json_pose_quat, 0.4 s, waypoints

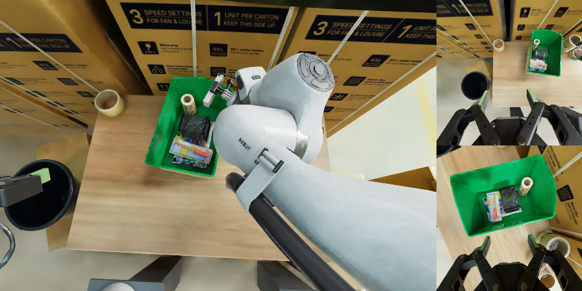R 544 -20 210, 12 34 -93, 93 -36 -1, 86. L 350 366 400, 49 1 -87, 3 -100 0, 86. Camera 293 -1 796, 31 1 -95, 5 -100 0
{"right": {"position": [0.544, -0.020, 0.210], "rotation": [0.108, -0.810, -0.556, -0.150], "gripper": 0.086}, "left": {"position": [0.350, 0.366, 0.400], "rotation": [0.003, -0.967, -0.016, -0.256], "gripper": 0.086}}

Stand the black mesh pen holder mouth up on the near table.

{"right": {"position": [0.595, 0.052, 0.177], "rotation": [0.137, -0.732, -0.650, -0.153]}}
